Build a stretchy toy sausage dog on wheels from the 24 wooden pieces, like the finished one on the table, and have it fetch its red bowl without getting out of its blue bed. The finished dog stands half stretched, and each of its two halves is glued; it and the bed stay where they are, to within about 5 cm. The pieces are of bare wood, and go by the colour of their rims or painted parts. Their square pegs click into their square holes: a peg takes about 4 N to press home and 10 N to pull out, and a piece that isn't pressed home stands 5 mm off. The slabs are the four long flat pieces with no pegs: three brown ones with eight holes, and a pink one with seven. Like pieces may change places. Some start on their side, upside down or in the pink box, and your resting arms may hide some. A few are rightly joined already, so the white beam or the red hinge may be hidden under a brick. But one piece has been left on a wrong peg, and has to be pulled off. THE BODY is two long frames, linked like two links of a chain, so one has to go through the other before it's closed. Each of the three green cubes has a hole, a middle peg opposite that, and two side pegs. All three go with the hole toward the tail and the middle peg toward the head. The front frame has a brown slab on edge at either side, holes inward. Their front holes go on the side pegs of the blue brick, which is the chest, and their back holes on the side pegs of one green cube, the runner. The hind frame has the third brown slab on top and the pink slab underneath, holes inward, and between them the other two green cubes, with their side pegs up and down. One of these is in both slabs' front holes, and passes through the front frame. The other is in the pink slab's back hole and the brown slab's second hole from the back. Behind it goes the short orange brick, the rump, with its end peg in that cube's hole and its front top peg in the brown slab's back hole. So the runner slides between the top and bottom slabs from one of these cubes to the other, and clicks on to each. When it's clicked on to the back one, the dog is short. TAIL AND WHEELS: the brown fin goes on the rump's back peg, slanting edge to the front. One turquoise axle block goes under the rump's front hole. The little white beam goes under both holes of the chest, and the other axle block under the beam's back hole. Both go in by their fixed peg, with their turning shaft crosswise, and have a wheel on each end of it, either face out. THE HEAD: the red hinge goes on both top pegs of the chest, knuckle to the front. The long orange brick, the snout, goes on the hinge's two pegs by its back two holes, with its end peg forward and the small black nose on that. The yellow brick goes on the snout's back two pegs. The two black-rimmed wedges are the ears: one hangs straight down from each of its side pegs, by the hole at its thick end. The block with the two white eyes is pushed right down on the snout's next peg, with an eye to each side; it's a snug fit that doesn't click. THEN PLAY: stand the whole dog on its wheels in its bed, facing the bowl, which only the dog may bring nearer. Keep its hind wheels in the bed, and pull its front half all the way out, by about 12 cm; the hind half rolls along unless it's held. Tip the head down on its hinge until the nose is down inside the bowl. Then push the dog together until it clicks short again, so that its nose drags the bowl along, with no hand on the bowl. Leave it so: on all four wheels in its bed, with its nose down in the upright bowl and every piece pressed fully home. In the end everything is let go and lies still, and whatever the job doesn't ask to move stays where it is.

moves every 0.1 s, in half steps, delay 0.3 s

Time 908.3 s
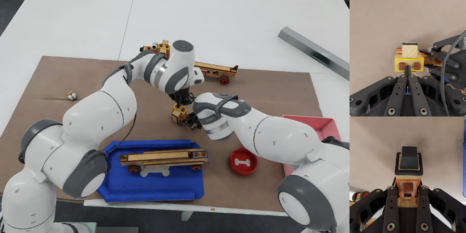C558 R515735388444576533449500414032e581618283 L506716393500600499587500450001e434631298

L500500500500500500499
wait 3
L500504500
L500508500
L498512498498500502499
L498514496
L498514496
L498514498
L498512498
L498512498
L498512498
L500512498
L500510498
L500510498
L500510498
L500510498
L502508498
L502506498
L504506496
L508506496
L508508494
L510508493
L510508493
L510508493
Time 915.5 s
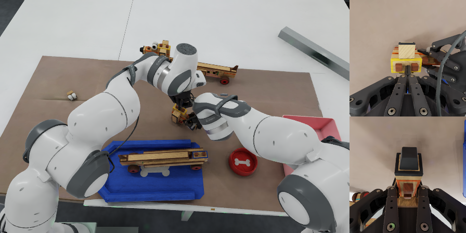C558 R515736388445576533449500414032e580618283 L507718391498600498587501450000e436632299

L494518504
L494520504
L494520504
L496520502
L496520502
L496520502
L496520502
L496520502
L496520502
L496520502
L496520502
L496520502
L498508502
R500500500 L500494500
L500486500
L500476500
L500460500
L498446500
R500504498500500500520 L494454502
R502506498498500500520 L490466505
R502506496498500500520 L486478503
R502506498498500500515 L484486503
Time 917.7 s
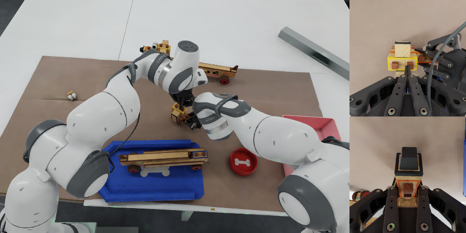C558 R515735388444576533449500414032e580618283 L508715391498600497587501450000e436632299

R504508498 L484488503
R504508498 L484488503
R504508498 L486490503
R504508498 L486490505
R504508498 L490492503
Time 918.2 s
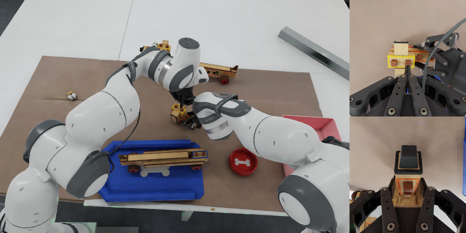C558 R514735388444576533449500414052e581618283 L509712391498600497587501450000e436632299

R502508496 L492494500
R502508496 L496496498
R502506498
R514486491
R527464484 L500504498
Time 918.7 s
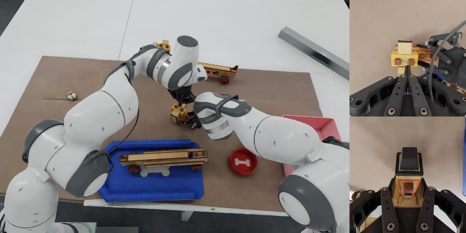C558 R515735388444576533449500414052e581618282 L507711392497600497587501451000e435632299

R542442468 L500504498
R549428453 L500504498
R549424445 L500504498
R539436448 L500504498
R533450448 L500504498
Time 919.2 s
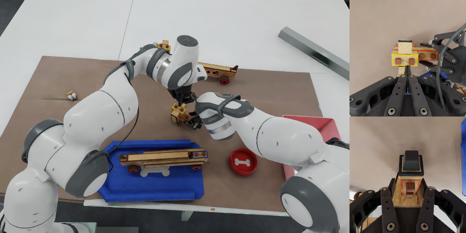C558 R518733387444576533449499414052e582616280 L507711392497600497587501451000e435632299

R527464452
R524472459
R520476463
R518476469
R516476473
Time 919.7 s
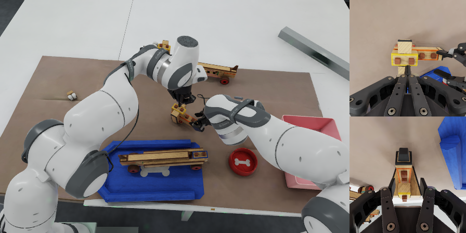C558 R523724381444576533449499414052e587612270 L507711391497600497587501451000e435632299

R517476475
R515476475
R515476475
R513478479
R511482483
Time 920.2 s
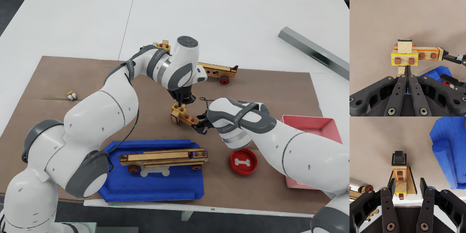C558 R525722377444576533449499414052e589610266 L507711391497600497587501451000e435632299

R509484487
R508486492
R506486492
R506486494
R506488494
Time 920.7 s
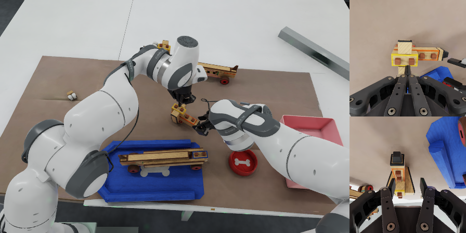C558 R526721375444576533449499414052e591609263 L507711391497600497587501450000e435632299

R506490494
R506494496
hold
hold
R498504502
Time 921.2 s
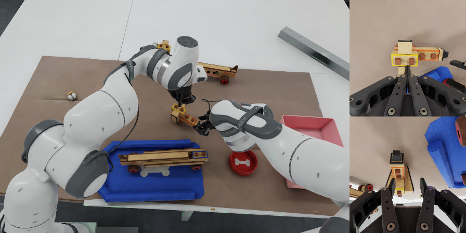C558 R527719374444576533449500414052e591609261 L507711391497600497587501450000e435632299

R496504502
R496504504
R496504504
R496504504
R496504504
R496504504
R496504504
R496504504
R498504504
R498504504
R498504504
R498502504
R498502506
R500500506
R500498506
R500498506
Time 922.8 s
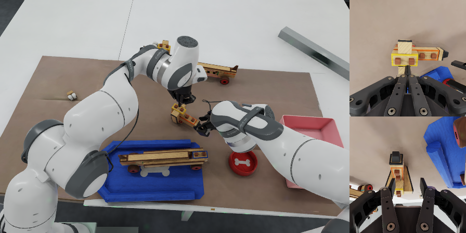C558 R527719373444576532449499414052e592609260 L507711391497600497587501450000e435632299

R500498504
hold
hold
hold
hold
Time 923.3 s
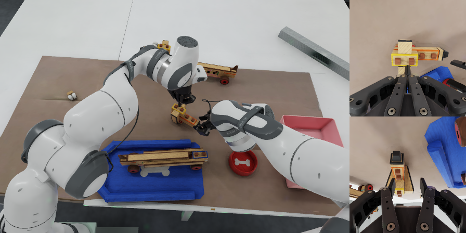C558 R527719374444576532449499414052e591609261 L507711391497600497587501450000e435632299

L502512506504500496499
L505520510506502494499
L504522508504502494499
L500524502
L500520498
L500514498
L500512498
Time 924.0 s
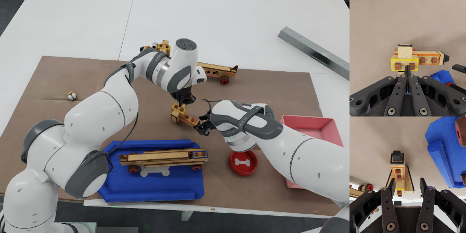C558 R527719374444576533449500414052e591609261 L507714393499600500586501450000e435631299

L502512498
L502512498
L502512498
L504512498
L504512498
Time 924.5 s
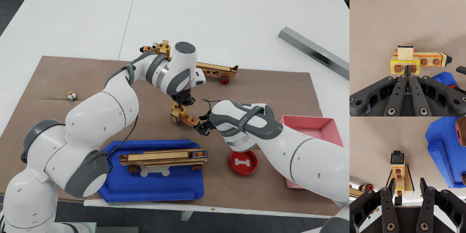C558 R527719374444576533449500414052e591609261 L507717393499600500586501449000e435631299

L504510498
L504512498
L504510498
L504510498
L504508498
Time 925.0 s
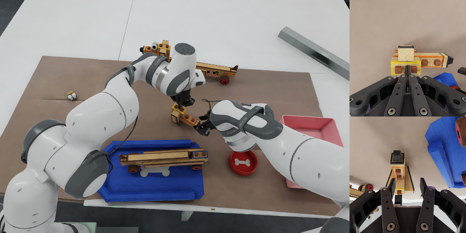C558 R527719374444576533449500414052e591609261 L507718393499600501586501449000e435631299

L506506498
L506504498
L506504498
L506504498
L506504498
L504504498
L502504500
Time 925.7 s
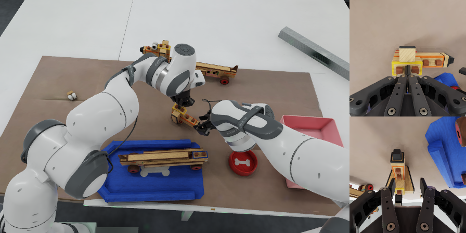C558 R527719374444576533449500414052e591609261 L507718393499600500586501449000e435631299

L502504500
L500504500
L500504500
L500504500
L500504500
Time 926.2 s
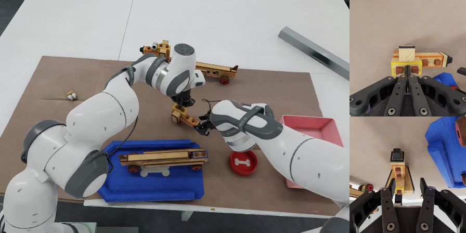C558 R527719374444576533449500414052e591609261 L507719393500600500586500449000e435631299

L500504500
L502504500
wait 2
L500510496
L496516494498500502499
L496518492
L492524492496500504500
L489532491494500504500
L489534491494500504499
L489538489494500506500
L489542487494500506500
L493546482492500506500
L495550478492500506500
L495550478492500506500
L495550476492500506500
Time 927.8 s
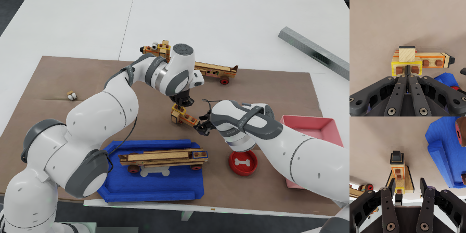C558 R527719374444576533449500414052e591609261 L506719393500600499586500450000e435632299

L493552474490500507500
L493550476492500506500
L493550476492500506500
L493550476492500506500
L493550476492500506500
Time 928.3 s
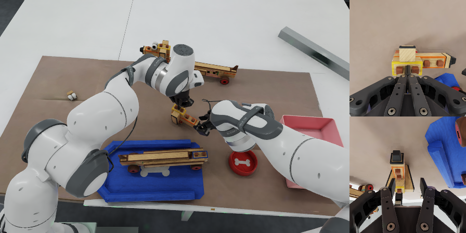C558 R527719374444576533449499414052e591609261 L506720393500600499586500450000e435632299

L493550476492500506500
L493550476492500506500
L493550476492500506500
L493550476492500506500
L493550476492500506500
L493550476492500506500
L497522488496500504500
L500494500500500500500
L500494500
L500466500
L500436500
L495410490504510494540
L491386480507518490540
L487394479507518490540
R496492502504486492534 L471406454509526485540
R494482504505474486534 L460424430511532481540
R494482506503474486533 L462448438509526485540
R491480511501470486521 L453460423509526483536
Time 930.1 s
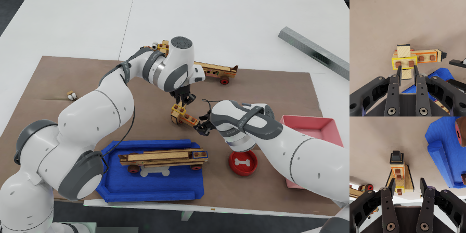C558 R527719374444576533449499414052e591609261 L508711393503600501583498444026e433629297

R493482514501468484509 L449468413511528481523
R497486516499472486500 L453474421511526483510
R497492522499472484500 L449476411513528483500
R496498526499470482500 L446474405513530481500
R498504526497472482500 L451476415513528481500
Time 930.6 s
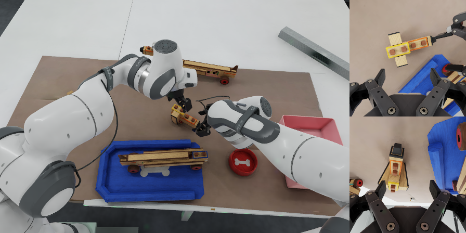C558 R524717374446580527466508406085e591609261 L504703383514599505570493429087e421618286

R496506530497472480500 L447476409513530481500
R496506532499470478500 L444476405515530479500
R500506530499472480500 L451476415513528481500
R498506530499472480500 L451476409515528481500
R500506532499468478500 L452474405515530479500
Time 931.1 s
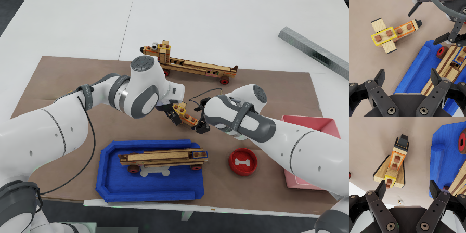C558 R521715375449584519485513402085e591610264 L497703369525596507554491417087e409611273

R504506530499470480500 L459474414513528481500
R502506532501468478500 L457476408515530479500
R504506534501466476500 L455476406515532477500
R506508532501470478500 L459478418513528479500
R504506534501466478500 L459486414513532477500
